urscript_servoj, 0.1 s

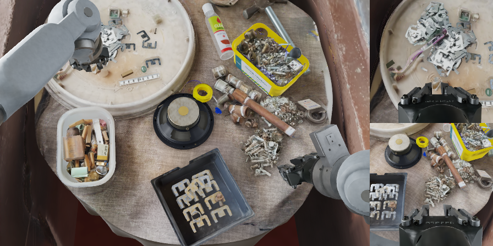R joints 13 15 -82 134 109 -29 47, 349 -209 136, 40 15 -91, 34 -94 0, 30. L joints -9 -63 71 -53 -140 40 -48, 676 207 55, 25 5 -97, 14 -99 -1, 19. Camera 98 35 1024, 38 -4 -92, -10 -99 0
servoj([0.2295, 0.2677, -1.4279, 2.3439, 1.9083, -0.5094, 0.8205]) # right
rq_move(180) # right
servoj([-0.1506, -1.0967, 1.2316, -0.9171, -2.4454, 0.6904, -0.8385]) # left
rq_move(207) # left

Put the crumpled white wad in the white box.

rq_move(179) # right
servoj([-0.2027, -0.9744, 1.2150, -1.1587, -2.5070, 0.6275, -0.9597]) # left
rq_move(238) # left
